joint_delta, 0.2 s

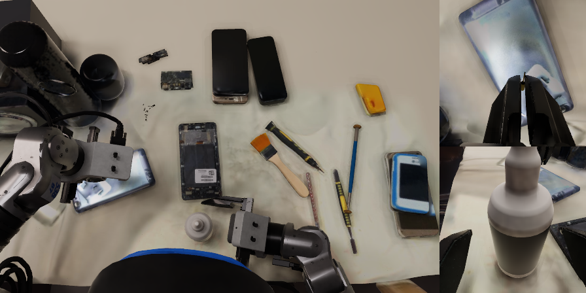R joints 3 -20 22 -11 2 -5 59, 146 18 46, 9 96 -27, 100 -10 -1, 78. L joints -31 72 -29 -20 8 35 -76, 224 196 43, -1 -19 -98, -100 1 1, 3. Camera 105 -10 703, 27 2 -96, 7 -100 0

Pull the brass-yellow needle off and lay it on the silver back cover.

R500500500501500499500501 L468482421499528540524497
